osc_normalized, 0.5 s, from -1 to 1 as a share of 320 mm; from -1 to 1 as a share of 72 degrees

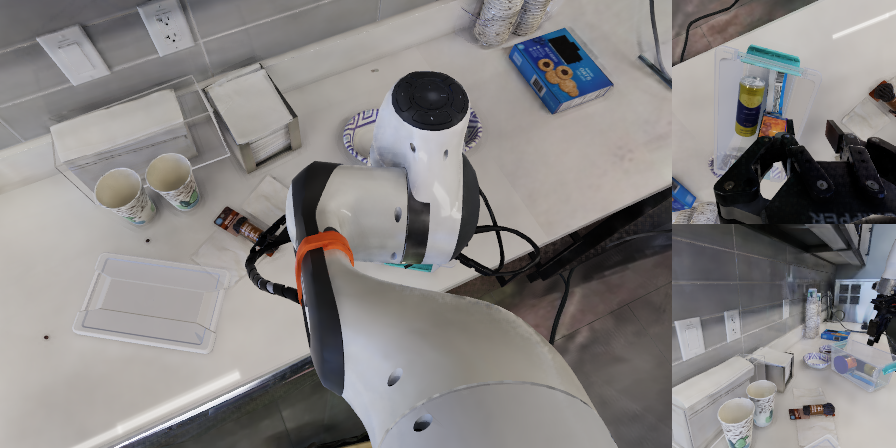R 448 -130 209, 15 -3 -99, 15 99 -1, 43. Camera 159 14 863, 39 -8 -92, -20 -98 0

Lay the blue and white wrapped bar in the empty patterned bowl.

[0.029, -0.120, -0.086, -0.009, 0.062, -0.093, 0.01]
